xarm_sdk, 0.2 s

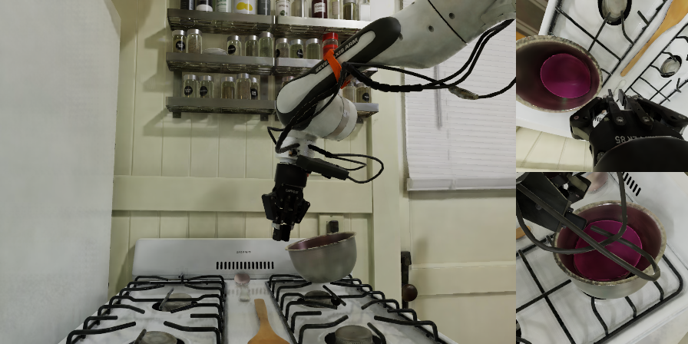R 643 42 136, 12 12 -98, -7 99 11, 19. Camera 47 529 209, 81 -58 9, -58 -82 0
arm.set_servo_cartesian([643.3, 41.9, 136.0, 173.4, 7.4, -176.7])
arm.set_gripper_position(190)

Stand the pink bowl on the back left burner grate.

arm.set_servo_cartesian([630.5, 17.7, 143.2, 172.4, 7.0, -170.1])
